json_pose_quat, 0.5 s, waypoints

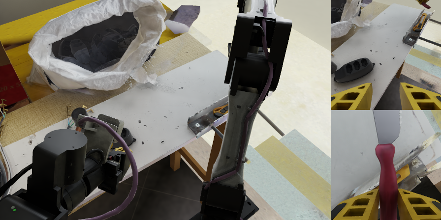R 261 -556 87, -4 -4 -100, -64 -77 5, 19. L 190 -99 192, 44 -75 -50, -86 -51 1, 29. Camera -123 2 701, 51 -37 -78, -59 -81 0
{"right": {"position": [0.261, -0.556, 0.087], "rotation": [0.024, 0.940, -0.340, -0.014], "gripper": 0.019}, "left": {"position": [0.190, -0.099, 0.192], "rotation": [0.250, 0.752, -0.427, 0.435], "gripper": 0.029}}

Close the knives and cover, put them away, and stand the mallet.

{"right": {"position": [0.238, -0.500, 0.090], "rotation": [-0.010, 0.768, -0.641, -0.010], "gripper": 0.000}, "left": {"gripper": 0.030}}
